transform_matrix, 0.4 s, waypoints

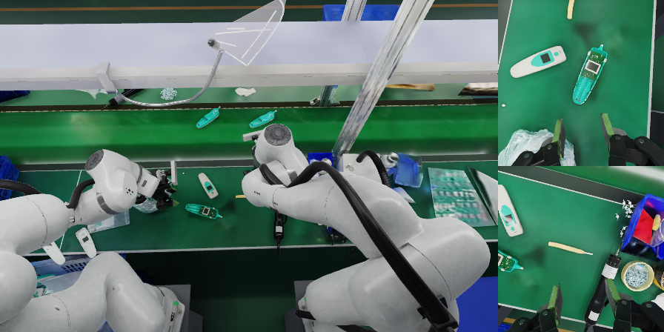R 400 -78 198, 17 7 -98, 36 -93 -1, 58. L 360 240 133, 6 -44 -90, -97 -24 5, 49. Camera -97 -8 1145, 50 -3 -87, -3 -100 1
right matrix: 0.920 0.356 0.166 0.400 0.349 -0.935 0.068 -0.078 0.179 -0.005 -0.984 0.198; gripper: 0.058
left matrix: 0.239 -0.969 0.060 0.360 -0.866 -0.240 -0.439 0.240 0.440 0.053 -0.896 0.133; gripper: 0.049

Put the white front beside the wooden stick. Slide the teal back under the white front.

right matrix: 0.874 0.442 0.202 0.423 0.430 -0.897 0.100 0.040 0.226 0.000 -0.974 0.108
left matrix: -0.225 -0.970 -0.092 0.367 -0.907 0.243 -0.343 0.212 0.355 0.006 -0.935 0.058
